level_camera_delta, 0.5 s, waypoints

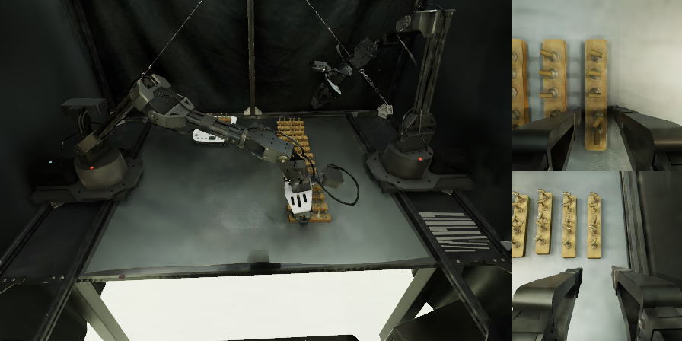R 236 499 1069, -64 77 0, 0 0 100, 27. L 125 577 528, 31 95 0, 1 0 -100, 32. Camera 588, 0 62 79, 100 1 0

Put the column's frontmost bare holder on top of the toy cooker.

R500500500501499500499 L500488499501500500468
